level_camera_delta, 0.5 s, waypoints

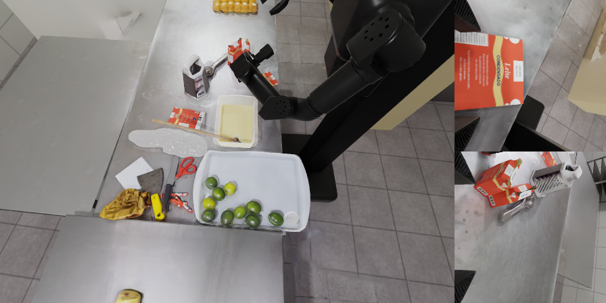R 181 657 1131, -78 56 -28, -33 2 94, 103. L 186 855 830, 50 81 31, 44 7 -90, 103. Camera 857, -1 90 44, 100 1 0

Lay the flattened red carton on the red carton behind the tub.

L496504501500501500500
